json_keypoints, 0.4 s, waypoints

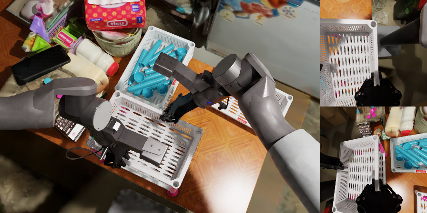R 414 117 218, -32 49 -81, 93 2 -36, 13. L 255 161 221, -15 -26 -96, -99 -1 15, 15. Camera 172 17 1018, 30 14 -94, 43 -90 0
{"right": {"points": [452.3, 57.6, 314.8, 398.8, 116.3, 223.3, 429.3, 116.9, 211.7]}, "left": {"points": [273.0, 191.5, 335.8, 238.3, 160.5, 223.8, 272.6, 160.8, 218.5]}}

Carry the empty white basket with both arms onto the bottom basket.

{"right": {"points": [452.1, 58.2, 309.0, 404.4, 116.9, 215.3, 423.1, 117.3, 208.2]}, "left": {"points": [273.4, 191.3, 330.5, 246.0, 160.5, 217.4, 265.7, 160.6, 214.3]}}
